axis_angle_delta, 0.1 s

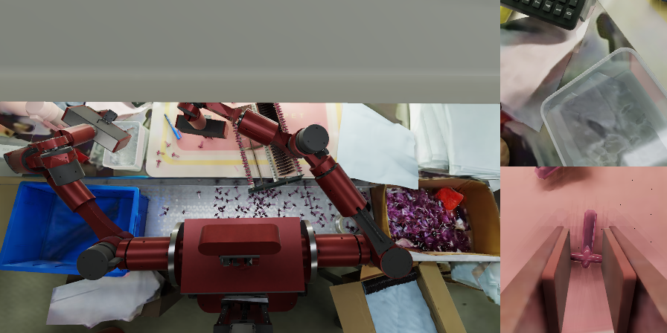R 447 127 164, 17 -3 -99, -17 -98 0, 17. L 448 413 279, 58 -2 -81, -50 -80 -34, 92. Base. Camera 65 -20 1036, 28 0 -96, -2 -100 0

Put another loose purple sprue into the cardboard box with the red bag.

right position: 0.1 0.0 0.3; rotation: 0.35 -0.91 -0.22 0.2; gripper: 0.0
left position: 0.0 0.0 0.0; gripper: 9.2
base: 0.0 0.0 0.0
